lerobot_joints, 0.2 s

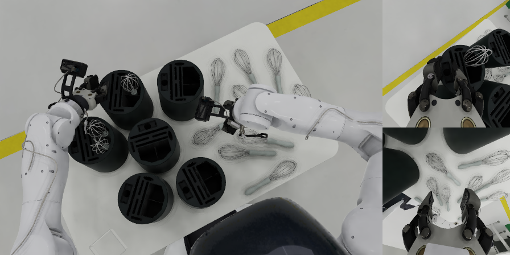R joints -31 -40 24 -108 -29 4 78, 403 -176 188, 19 15 -97, 76 -65 5, 68. L joints 13 -62 -7 -47 5 -25 -26, 657 135 236, 51 -61 -61, -64 -74 21, 21. Camera 225 34 1227, 19 -9 -98, -42 -91 0
{"right_j1.pos": -31.1, "right_j2.pos": -39.5, "right_j3.pos": 23.8, "right_j4.pos": -108.4, "right_j5.pos": -29.2, "right_j6.pos": 4.3, "right_j7.pos": 77.7, "right_grip.pos": 56, "left_j1.pos": 12.9, "left_j2.pos": -62.0, "left_j3.pos": -7.0, "left_j4.pos": -46.5, "left_j5.pos": 5.0, "left_j6.pos": -24.9, "left_j7.pos": -25.9, "left_grip.pos": 17}

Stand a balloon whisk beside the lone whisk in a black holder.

{"right_j1.pos": -27.5, "right_j2.pos": -38.1, "right_j3.pos": 17.0, "right_j4.pos": -107.1, "right_j5.pos": -27.1, "right_j6.pos": 3.5, "right_j7.pos": 79.0, "right_grip.pos": 57, "left_j1.pos": 13.1, "left_j2.pos": -62.0, "left_j3.pos": -6.8, "left_j4.pos": -46.6, "left_j5.pos": 5.0, "left_j6.pos": -24.8, "left_j7.pos": -26.2, "left_grip.pos": 18}
